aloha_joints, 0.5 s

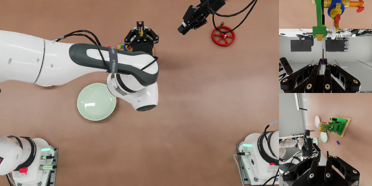R joints 11 8 8 -112 52 100 -22, 438 -157 331, -41 68 -61, 18 -59 -79, 27. L joints -25 23 -48 -119 110 94 49, 461 12 340, 99 5 -9, -5 100 1, 18. Camera -66 13 1039, 33 1 -94, -2 -100 -2
[-0.434, 0.397, -0.841, -2.070, 1.923, 1.647, 0.849, 0.20, 0.198, 0.140, 0.141, -1.948, 0.899, 1.741, -0.379, 0.31]

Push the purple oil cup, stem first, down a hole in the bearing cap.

[-0.466, 0.474, -0.810, -2.043, 2.002, 1.633, 0.820, 0.00, 0.198, 0.140, 0.141, -1.948, 0.899, 1.741, -0.379, 0.30]
